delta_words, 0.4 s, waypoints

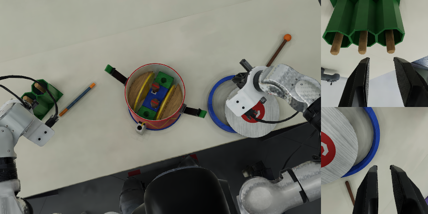R 194 807 246, -30 91 28, -70 -41 58, 14. L -343 789 169, -37 87 32, -65 0 -76, 28. Camera 932, 0 98 22, 100 0 0

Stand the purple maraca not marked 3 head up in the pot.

R right 0 tipaway 0 close 1 L left 14 down 6 near 2 ccw 4 open 1
